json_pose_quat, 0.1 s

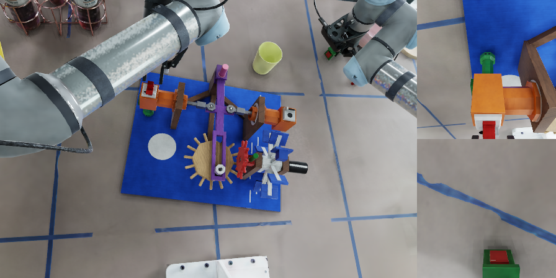R 757 -474 25, 11 -23 -97, 92 40 0, 20. L 541 158 179, -70 11 -71, -17 -99 1, 34. Camera 152 199 850, 32 -22 -92, -8 -98 20
{"right": {"position": [0.757, -0.474, 0.025], "rotation": [0.108, 0.542, 0.831, -0.068], "gripper": 0.020}, "left": {"position": [0.541, 0.158, 0.179], "rotation": [0.027, -0.921, 0.080, 0.380], "gripper": 0.034}}

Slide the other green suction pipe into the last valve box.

{"right": {"position": [0.752, -0.468, 0.066], "rotation": [0.101, 0.549, 0.825, -0.085], "gripper": 0.001}, "left": {"position": [0.559, 0.166, 0.213], "rotation": [0.027, -0.921, 0.080, 0.379]}}
